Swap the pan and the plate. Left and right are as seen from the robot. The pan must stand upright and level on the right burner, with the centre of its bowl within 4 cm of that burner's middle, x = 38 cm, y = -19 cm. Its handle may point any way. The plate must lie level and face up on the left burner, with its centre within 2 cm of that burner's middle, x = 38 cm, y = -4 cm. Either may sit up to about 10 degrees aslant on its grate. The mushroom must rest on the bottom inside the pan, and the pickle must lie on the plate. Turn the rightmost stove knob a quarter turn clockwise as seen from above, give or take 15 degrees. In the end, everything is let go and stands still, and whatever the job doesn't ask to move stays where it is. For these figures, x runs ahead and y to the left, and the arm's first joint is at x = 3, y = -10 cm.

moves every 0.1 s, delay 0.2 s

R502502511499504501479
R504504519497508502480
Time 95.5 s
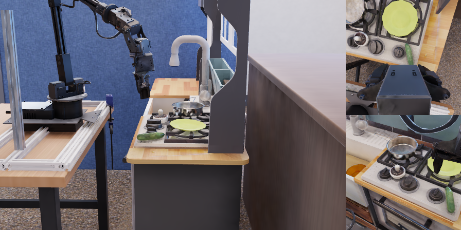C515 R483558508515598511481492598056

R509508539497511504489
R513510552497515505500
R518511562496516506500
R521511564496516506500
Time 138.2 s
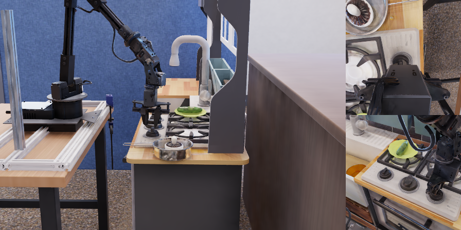C515 R488578516498600501600502491022

R508494460502469496500
R508496455503468495500
R507497456503468496500
R507496456503468496500
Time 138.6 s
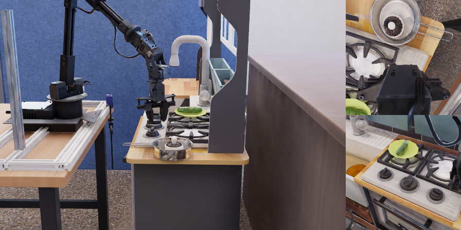C515 R491574504504600505594495535027

R508496456503467495500
R507497456502468495500
R507497456502468496500
R506503465502473497500
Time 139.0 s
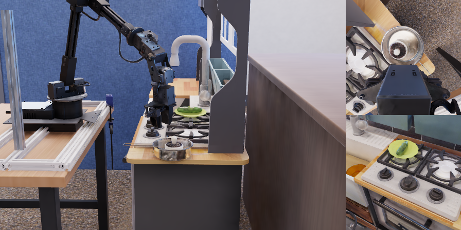C515 R495572488506599512563487576027

R505508473502478497500
R502518488502488499500
R501525498502497501500
R501517501
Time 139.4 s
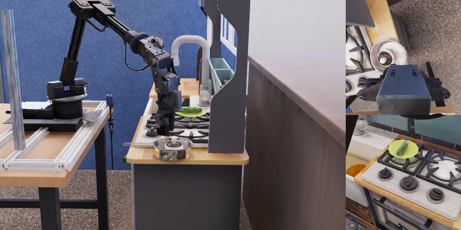C515 R497573476504598517530482594027

R500508501
hold
hold
hold
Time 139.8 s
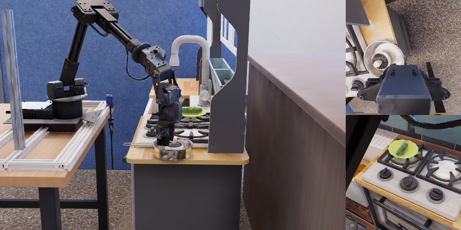C515 R497578476503598519529481594027

R502506501
R502512503
R501517505
R501519505
R501517505
R502516506
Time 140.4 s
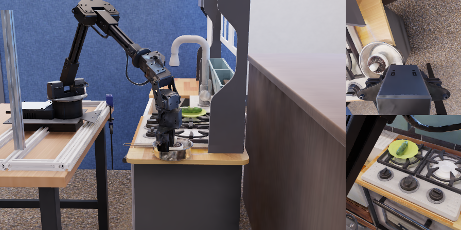C515 R497583476504598518530481594027

R502509504500499500473
R501502502499499500473
R501498500499499499486
R501499502500499500492
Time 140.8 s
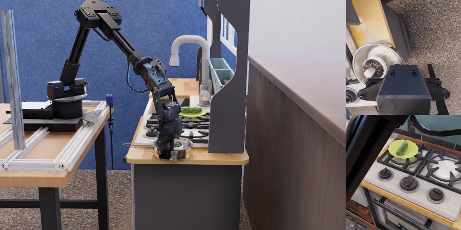C515 R497587477504598518530482594011

R502484500499500500493
R503468497498500500493
R503463498
R505462497497500498493
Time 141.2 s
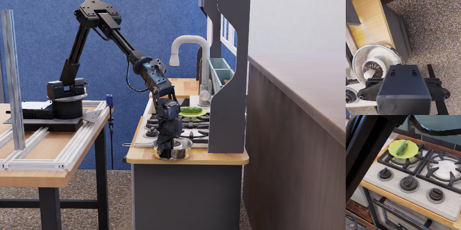C515 R497586477503598519530481593008

R502481500499500499493
R499498502500499500493
R499502502
hold
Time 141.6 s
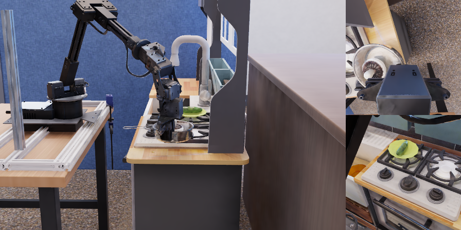C515 R498576477505598518530481594008

hold
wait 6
R502493506500502500493
R505486513500504500493
R511489529500505499493
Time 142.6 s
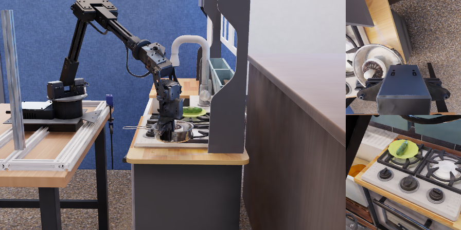C515 R498576478504598519530481593008

R515494541499506499493
R517499547499506499493
R518498548500506499493
R517497546501506499493
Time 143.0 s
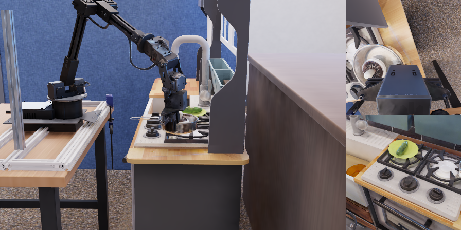C515 R500574486504598517537482591008

R516499544501505499493
R510509528
R504519515501500501493
R500519506
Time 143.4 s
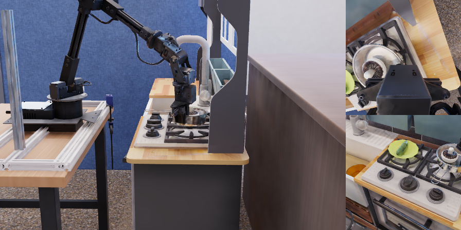C515 R507575506506598516545483588008

R499515501501500501493
R500505499500501499517
R503498499500501498517
R502498499500501499513
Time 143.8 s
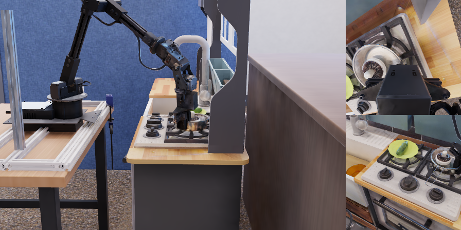C515 R508579508505599516545483588009

hold
hold
hold
hold
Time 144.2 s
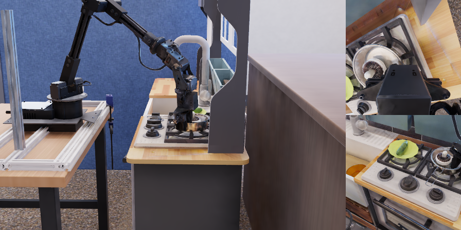C515 R508579508506599516545483588023

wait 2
R499487495
R498474491499501499500
R494464493
R490456493
R476463497499500500500
R462471500
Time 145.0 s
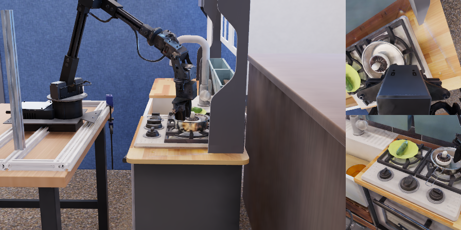C515 R507570507506598517545482587023

R462485500
R470497499
R484501498
R494500498
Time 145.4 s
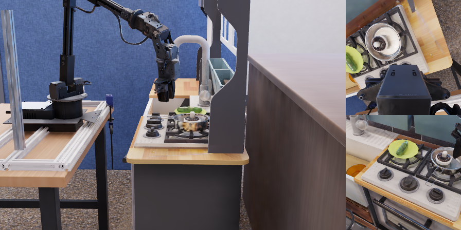C515 R496561507507598517545482587023

R499500498
hold
R498500498
R498500498
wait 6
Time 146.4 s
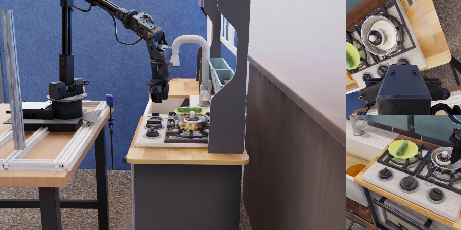C515 R493561507506598517546482587023

hold
hold
hold
hold
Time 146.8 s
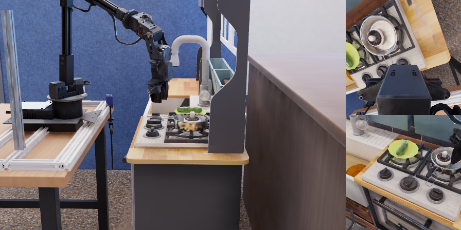C515 R493561507506598517546482587023

hold
hold
hold
hold
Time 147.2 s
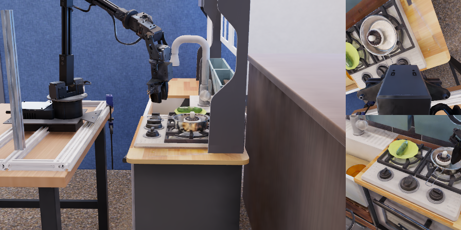C515 R493561507506598517546482587023

hold
hold
hold
hold
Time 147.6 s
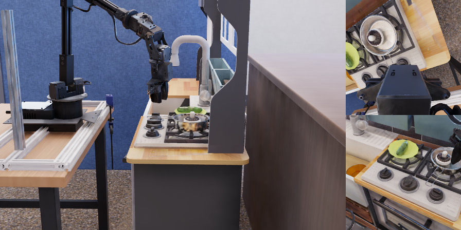C515 R493561507506598517546482587023

done
